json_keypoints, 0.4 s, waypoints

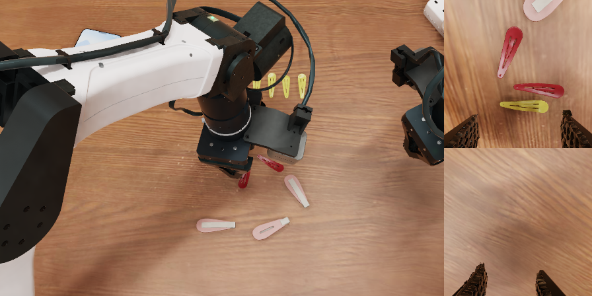R 304 -232 98, 14 9 -99, 51 -86 0, 36. L 306 13 42, 2 -9 -100, -98 17 -4, 58. Camera -6 -24 699, 44 8 -90, 7 -100 -6
{"right": {"points": [287.8, -242.5, 216.3, 289.8, -208.2, 98.0, 318.6, -256.2, 97.7]}, "left": {"points": [303.5, 23.6, 161.7, 268.2, 19.3, 40.7, 344.6, 6.0, 43.8]}}

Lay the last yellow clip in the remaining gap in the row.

{"right": {"points": [287.8, -242.5, 216.3, 289.6, -208.0, 98.0, 318.5, -256.3, 97.7]}, "left": {"points": [306.7, 20.7, 141.4, 268.1, 20.1, 21.5, 343.5, 6.2, 21.8]}}
